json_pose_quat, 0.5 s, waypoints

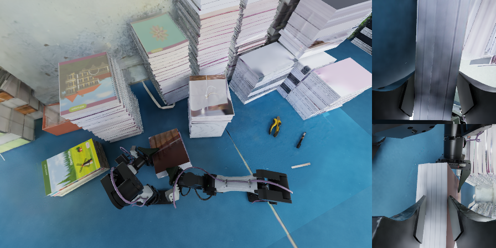R 113 222 112, 17 91 -37, 55 23 81, 38. L 244 304 53, 74 -60 -29, 36 -1 93, 62. Camera -7 116 921, 45 1 -89, -2 -100 -2
{"right": {"position": [0.113, 0.222, 0.112], "rotation": [0.095, -0.284, -0.779, -0.552], "gripper": 0.038}, "left": {"position": [0.244, 0.304, 0.053], "rotation": [0.561, 0.684, 0.423, 0.195], "gripper": 0.062}}

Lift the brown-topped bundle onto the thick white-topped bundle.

{"right": {"position": [0.114, 0.222, 0.120], "rotation": [0.093, -0.282, -0.779, -0.552], "gripper": 0.000}, "left": {"position": [0.244, 0.303, 0.067], "rotation": [0.576, 0.665, 0.448, 0.161], "gripper": 0.022}}
